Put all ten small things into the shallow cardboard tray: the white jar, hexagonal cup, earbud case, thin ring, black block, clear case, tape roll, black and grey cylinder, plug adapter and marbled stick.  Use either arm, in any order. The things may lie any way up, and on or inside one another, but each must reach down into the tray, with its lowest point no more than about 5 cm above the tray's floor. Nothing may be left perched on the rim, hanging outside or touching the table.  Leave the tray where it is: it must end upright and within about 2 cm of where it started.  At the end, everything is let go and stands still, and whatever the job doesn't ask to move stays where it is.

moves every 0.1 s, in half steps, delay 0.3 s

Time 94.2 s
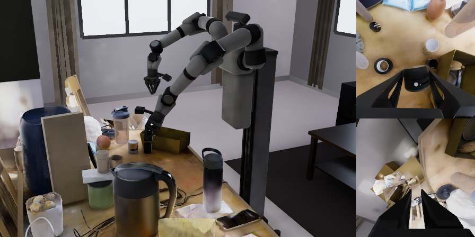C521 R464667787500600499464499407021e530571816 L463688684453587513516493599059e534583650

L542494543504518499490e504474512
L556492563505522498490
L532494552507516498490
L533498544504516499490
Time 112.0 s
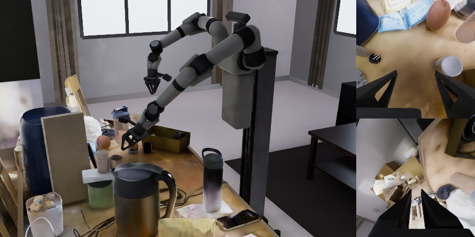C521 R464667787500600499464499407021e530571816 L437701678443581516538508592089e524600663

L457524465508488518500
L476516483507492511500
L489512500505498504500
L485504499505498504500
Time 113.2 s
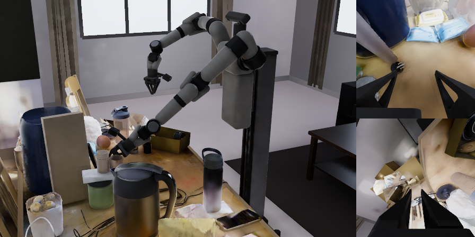C521 R464667787500600499464499407021e530571816 L421706660424563513522508597089e523621680

L499502496e514520497
Le515518495
L502504501e512516496
L503504499
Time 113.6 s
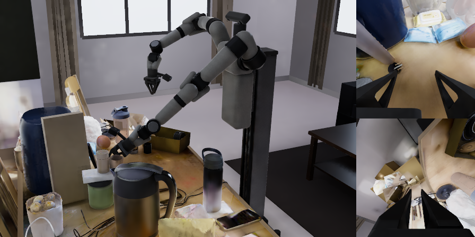C521 R464667787500600499464499407021e530571816 L421706662424563513523507597089e523622680

hold
L499500496
hold
hold
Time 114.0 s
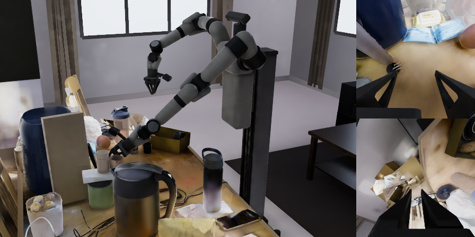C521 R464667787500600499464499407021e530571816 L421707662424563514523506597089e524623680

hold
hold
hold
hold
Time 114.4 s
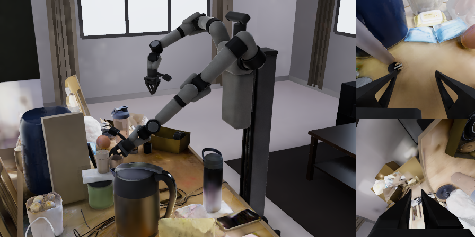C521 R464667787500600499464499407021e530571816 L421706661424563513522507597089e524623680

hold
hold
hold
hold
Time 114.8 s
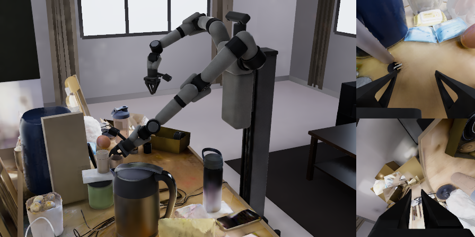C521 R464667787500600499464499407021e530571816 L421707661424564513522507597089e524623679

hold
L506496502501500503500
L509494503503498503500
L513480488500496506500
L513468469497492509500
L520468475498492510500
L524472487501494509500
L513480488500496506500
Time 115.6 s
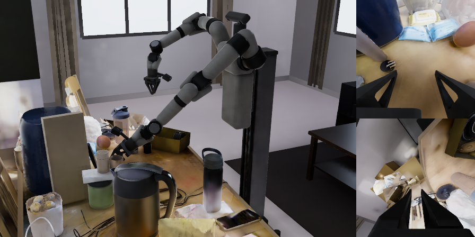C521 R464667787500600499464499407021e530571816 L424707665423562515522504597089e524618671

L500486481496496505500
L497490486
L495490490
L496490488
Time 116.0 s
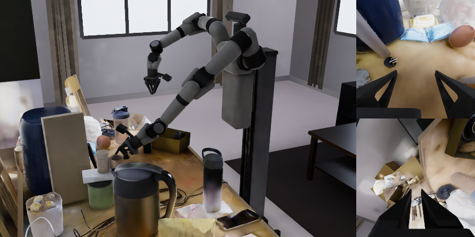C521 R464667787500600499464499407021e530571816 L428704665421560515521503598089e526613663

L495490490
L497494490
L499496496
hold
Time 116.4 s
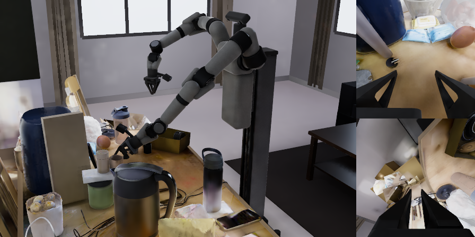C521 R464667787500600499464499407021e530571816 L428703664420559514520504598089e526613663

hold
Le510510474
Le519522447
L508512490e530534441
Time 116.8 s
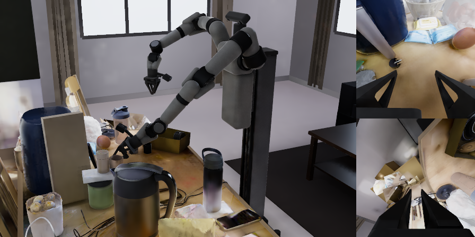C521 R464667787500600499464499407021e530571816 L427702663420558512519505598089e526613662

L519526482500496494500e538546441
L521524478498496493500e544554444
L520520480498496493500e551562448
L517516472498494495500e554572456
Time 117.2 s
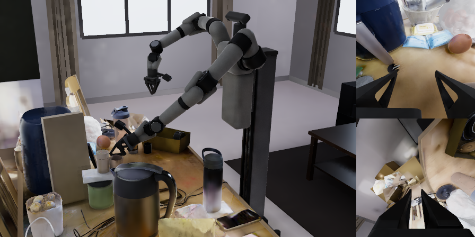C521 R464667787500600499464499407021e530571816 L425700666418556515521505598089e529616656

L508504465494494498500e559580462
L495488466493494502500e564592470
L490480469494496504500
L493482461492494504500
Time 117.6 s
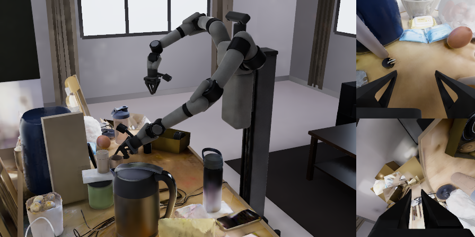C521 R464667787500600499464499407021e530571816 L428704667421559516521502598089e533623650

L493482455490494503500e554574475
L491480461492494504500e553574477
L493482461492496504500
L494484451490494503500
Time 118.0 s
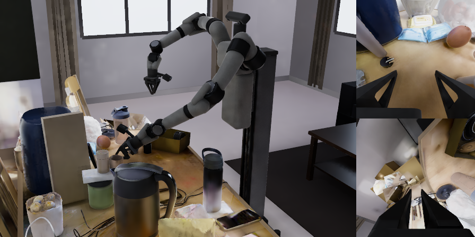C521 R464667787500600499464499407021e530571816 L428705668421559516521501598089e535625649

L493480444490494505500e544558480
L490478452490494505500e543558481
L492480452490494505500
L493482444490494505500
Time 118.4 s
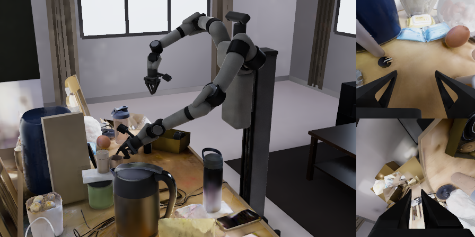C521 R464667787500600499464499407021e530571816 L429705669421559517521500598089e536627649

L492480440488492504500e534538483
L489476441488492504500e531538484
L492478446488494504500
L494480440488494504500
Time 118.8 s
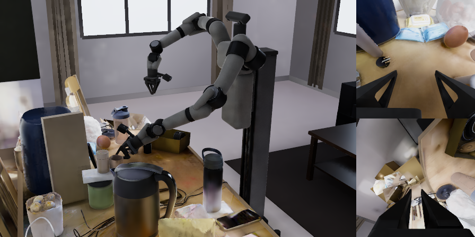C521 R464667787500600499464499407021e530571816 L429705670421559518522500598089e537630649

L492478433488492504500
L487478442490492505500
L485476460492494505500
L485476471494496506500
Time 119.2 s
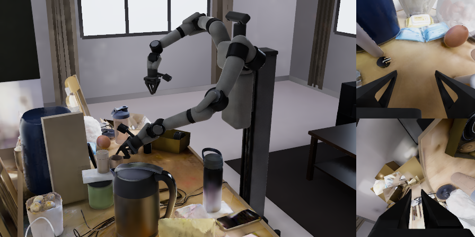C521 R464667787500600499464499407021e530571816 L429705669422560517521501598089e539632648

L489484477496496505500
L493492483
L497496490
L498496495
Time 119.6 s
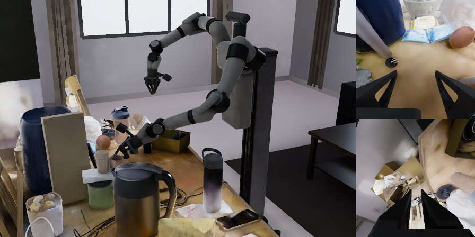C521 R464667787500600499464499407021e530571816 L428703665420559514520504598089e540633647

L498498495
L499498496
hold
hold
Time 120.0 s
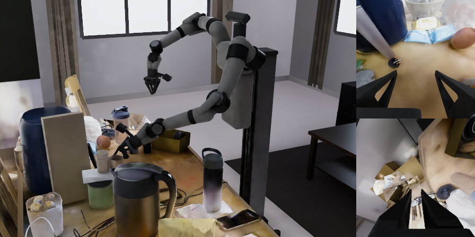C521 R464667787500600499464499407021e530571816 L427703663420558513519504598089e541634647

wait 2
L488510493
L477520487
L471520492
L466510507504504501500
L464504510503504503500
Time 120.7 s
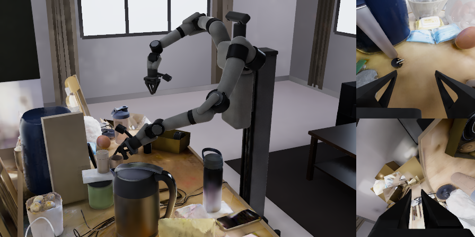C521 R464667787500600499464499407021e530571816 L427704660420559510517506598089e540634648

L468502507503504503500
L469500508503504503500
L473500509
L477500515503506503500
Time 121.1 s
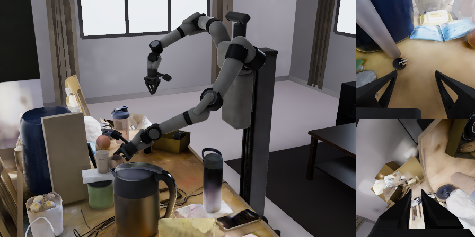C521 R464667787500600499464499407021e530571816 L422709657421560510517506598089e534634654

L479500516503506503500
L482502515
L486504521
L495514526
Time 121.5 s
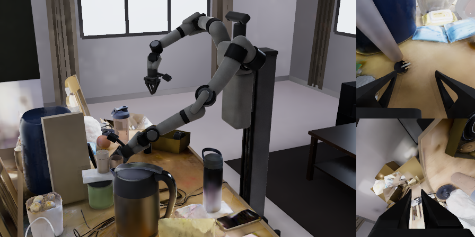C521 R464667787500600499464499407021e530571816 L418710654420559510517506598089e528632661

L496514522
L493506519
L492504523
L496506522
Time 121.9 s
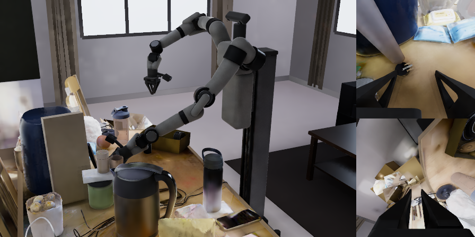C521 R464667787500600499464499407021e530571816 L417712654420559510517506598089e527634664

L496506522
L496504518
L495502519
L494500521
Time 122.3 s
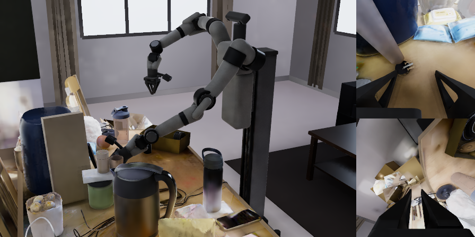C521 R464667787500600499464499407021e530571816 L416713654420559510517506598089e528637666

L495498519
L496496516
L495496513
L497498509
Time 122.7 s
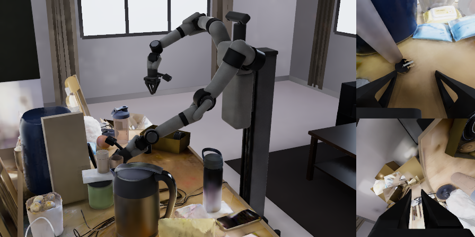C521 R464667787500600499464499407021e530571816 L416714654420559510517506598089e528639668

L497498508
L498498512
L497498509
hold
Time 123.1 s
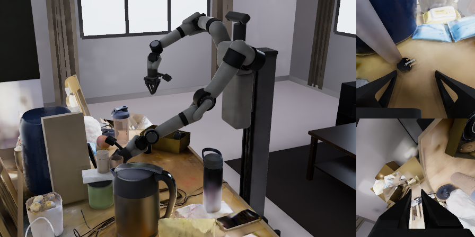C521 R464667787500600499464499407021e530571816 L416714655420559511517505598089e528639668

hold
hold
hold
hold
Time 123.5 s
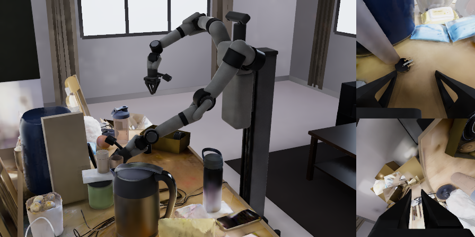C521 R464667787500600499464499407021e530571816 L416714656420559512518505598089e528639669

hold
hold
hold
hold
L503498499498502499500
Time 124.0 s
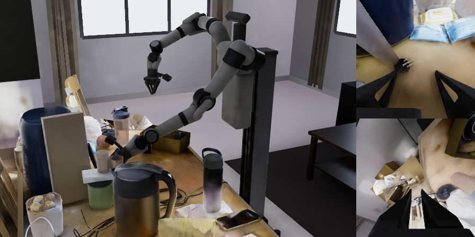C521 R464667787500600499464499407021e530571816 L416714657420559513519505598089e527639669

L506496500
L507494492497502497500
L512498472493500495500
L513500477493500495500
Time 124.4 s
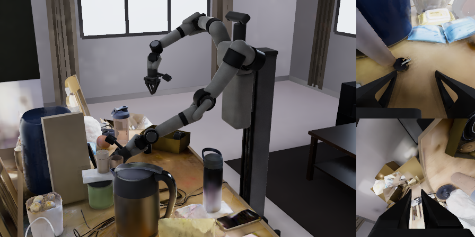C521 R464667787500600499464499407021e530571816 L416714659420558515521503598089e528639668

L512502483495500496500
L511500481495500496500
L512500479493500495500
L518496485491504495500
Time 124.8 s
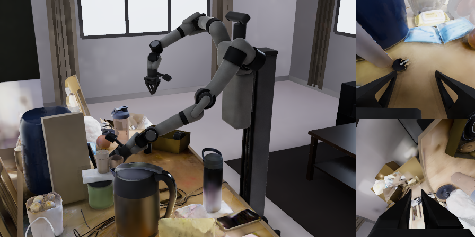C521 R464667787500600499464499407021e530571816 L416712660421559517524505597089e528636664

L520488490489508494500
L521484482489510494500
L523486478488510491500
L537486492485516488500
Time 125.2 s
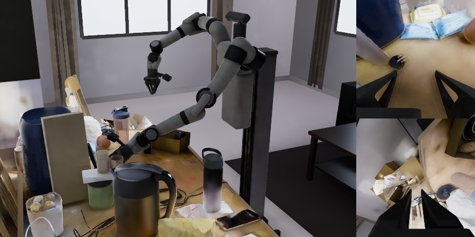C521 R464667787500600499464499407021e530571816 L420712662424562519529506595089e530635660

L544482507482524485500
L543478509482526485500
L542478507482526485500
L543482516482528485500
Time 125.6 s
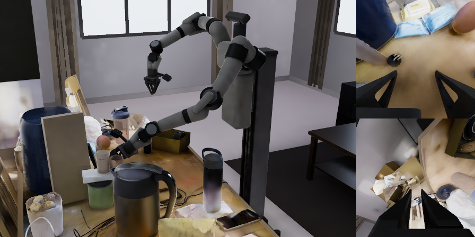C521 R464667787500600499464499407021e530571816 L425709664431569524542511590089e534632652

L544484520482528485500
L541486521480528484464
L539486521480528484464
L537484522480528484478
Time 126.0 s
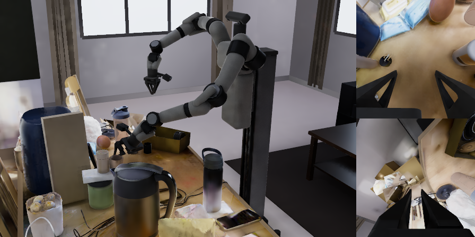C521 R464667787500600499464499407021e530571816 L434705670444578528561516577089e537626646

L536484524482528485500
L534486525482530485500
L535488527480530484500
L534488529479528486500
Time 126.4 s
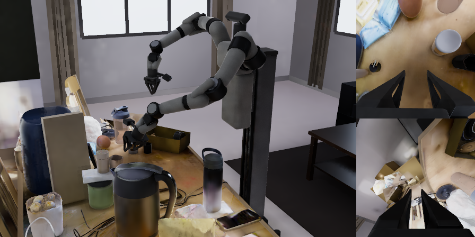C521 R464667787500600499464499407021e530571816 L442703678459587529578516560051e536619644

L529484544483530488500
L529484542484532486500
L529486536482530485500
L516490521488516493500
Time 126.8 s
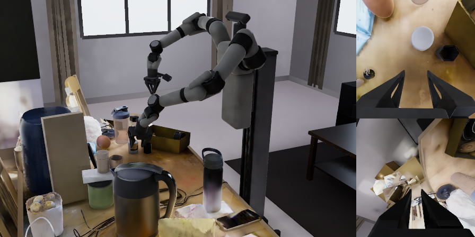C521 R464667787500600499464499407021e530571816 L450701684475594525590513541052e533612646

L511492521489516494500
L520498516486518491500
L520494522488518491500
L508494507491510497500
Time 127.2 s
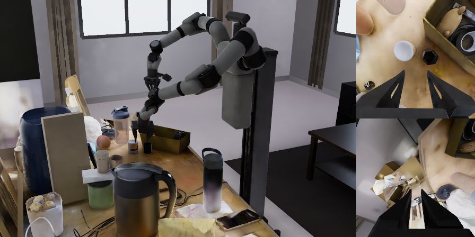C521 R464667787500600499464499407021e530571816 L455699692487597521597508523052e530607649

L506498500491508497500
L510500502491508495500
L508498507493508495500
L504498499492506497500
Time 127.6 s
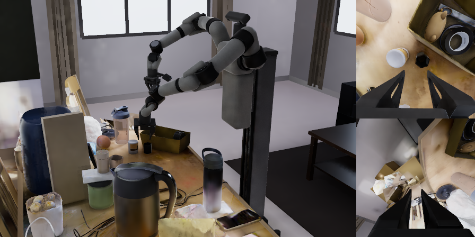C521 R464667787500600499464499407021e530571816 L458698696494599516599504512052e528605652

L506500496492504497500
L506500496492504497500
L505500498492506497500
L505500498492506497500
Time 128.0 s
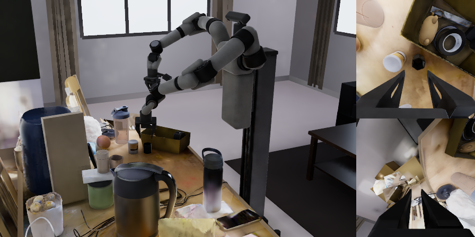C521 R464667787500600499464499407021e530571816 L460697699498599514600502505052e527603655

L503500492
L500500489
L498502487
L498502487
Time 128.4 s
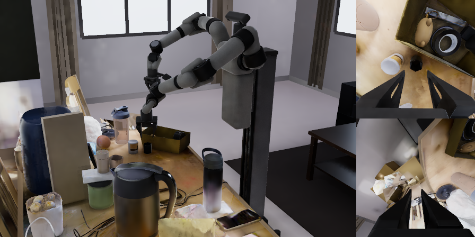C521 R464667787500600499464499407021e530571816 L461697701500599511600500501052e526602656

L500502487
L500502489
L499502491
L498502493
hold
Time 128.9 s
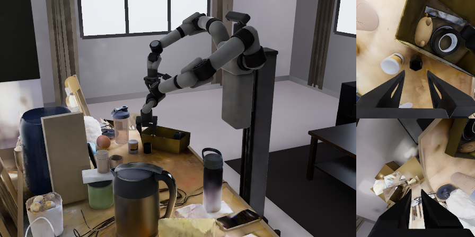C521 R464667787500600499464499407021e530571816 L461697700500599510600500501052e526602656

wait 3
L500522500
L499544502
L504550508
L505544515
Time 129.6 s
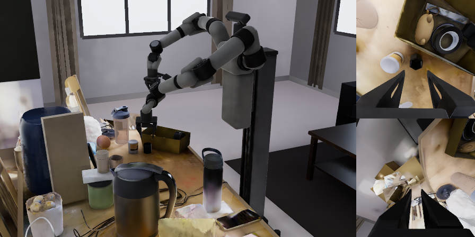C521 R464667787500600499464499407021e530571816 L461698699500600509600500501052e526603656

L499528515
L498522510
L499516508
L499514508
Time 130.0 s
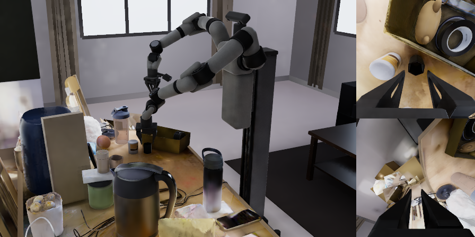C521 R464667787500600499464499407021e530571816 L461705699501600508600499502052e525607659

L499508508504504501460
L499504508504504501460
L500502506502502501462
L501502504502500501464
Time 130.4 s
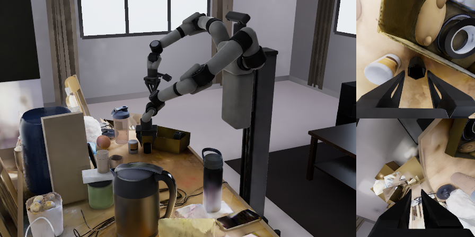C521 R464667787500600499464499407021e530571816 L461708699501600508600499502045e525609659

L501502504502500501464
L501502504502500501464
L501492504
L501480504
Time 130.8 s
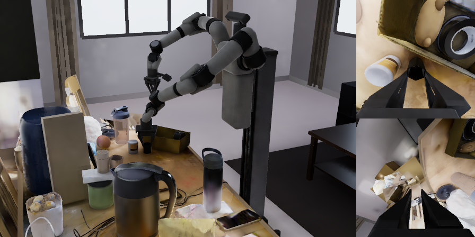C521 R464667787500600499464499407021e530571816 L461708699501600509600499501038e525609659

L501462504
L501448498
L510434497
L518424504
L512450502
L505482491
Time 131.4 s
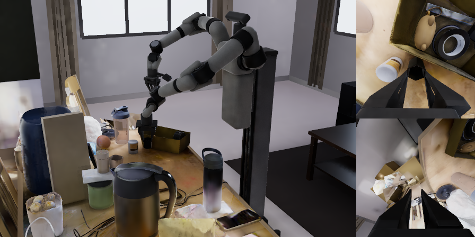C521 R464667787500600499464499407021e530571816 L461701702500599510600500500038e525605658

L507500488
L506500489
L505500491
L506500494
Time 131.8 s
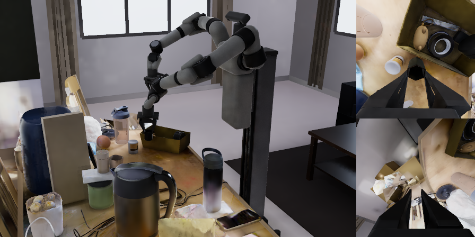C521 R464667787500600499464499407021e530571816 L462693704498599510600502499038e526599656

L504500495
L501500496
hold
hold
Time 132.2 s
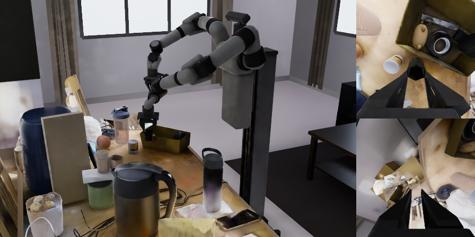C521 R464667787500600499464499407021e530571816 L463693703499600510600501500038e526599656

hold
L501462498
L500426500
L520410499499514504490
L543414505501526504490
L561444503502528501490
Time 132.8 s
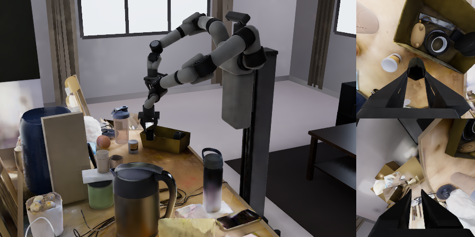C521 R464667787500600499464499407021e530571816 L465690702502600509600498501038e527596655

L566474499500524500490
L562486499500520500490
L560498505501520503490
L557506506501520504490
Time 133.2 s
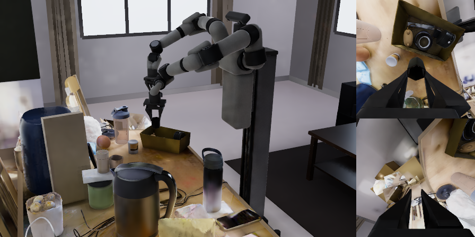C521 R464667787500600499464499407021e530571816 L474676703502600509599499486038e533584649

L556514505501520504490
L538530505502522505490
L526548505502524505490
L523552506501520503490
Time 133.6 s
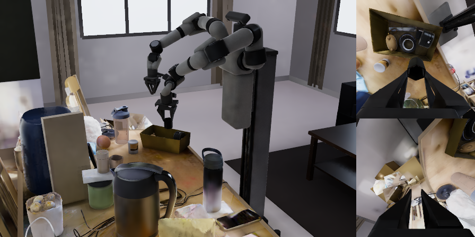C521 R464667787500600499464499407021e530571816 L488677703505600508596497473038e538581645

L512554509501512503490
L495550513502510505490
L497548514503508503490
L500538513503506503490
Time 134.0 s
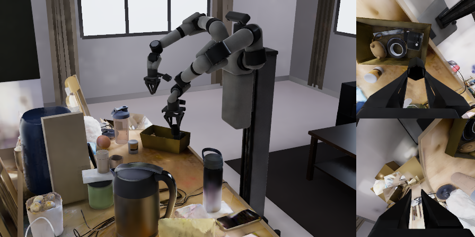C521 R464667787500600499464499407021e530571816 L495686702506600507592497462038e538583644

L499542504
L495546496
L495548490
L493546485
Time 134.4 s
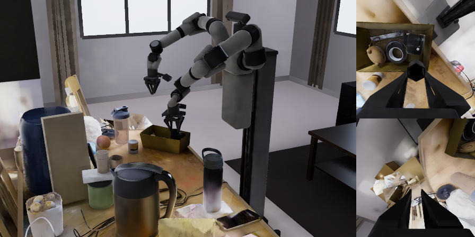C521 R464667787500600499464499407021e530571816 L495691704506599509591499458038e536587645

L500500500500500500490
L500500500500500500490
L491502497
L493498502
